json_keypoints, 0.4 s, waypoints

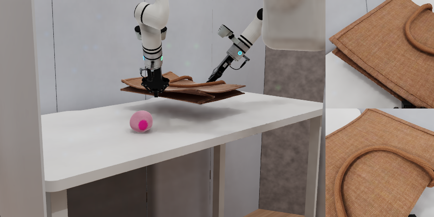R 438 -142 78, 47 42 -78, 68 -73 2, 0. L 432 131 74, 41 -46 -79, -77 -64 -2, 0. Camera -639 1169 322, 69 -69 -19, -71 -71 0
{"right": {"points": [381.4, -192.7, 170.9, 431.0, -134.8, 77.6, 444.7, -149.3, 78.0]}, "left": {"points": [383.8, 186.5, 168.8, 424.8, 124.6, 74.0, 440.1, 137.5, 74.3]}}

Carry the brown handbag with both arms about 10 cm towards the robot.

{"right": {"points": [381.4, -186.1, 174.0, 430.7, -125.8, 82.2, 444.5, -140.3, 82.3]}, "left": {"points": [384.9, 175.6, 173.3, 425.6, 109.7, 81.2, 441.2, 122.3, 81.2]}}
